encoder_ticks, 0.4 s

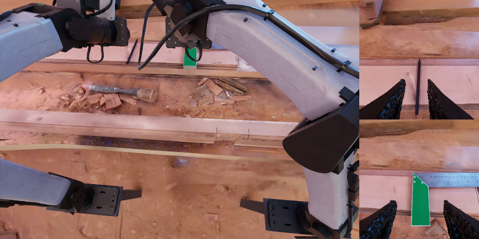R joints 46 131 132 -61 27 37, 437 30 194, 64 0 -77, 1 -100 0, 66. L joints -10 97 75 -23 -3 -8, 464 232 172, 69 -8 -72, -6 -100 6, 34. Camera 46 12 569, 36 7 -93, 8 -100 -4
2570,3536,3553,1353,2357,2473,66,1930,3153,2896,1783,2014,1958,34

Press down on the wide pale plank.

2580,3525,3547,1335,2387,2486,66,1935,3144,2896,1792,1999,1960,34
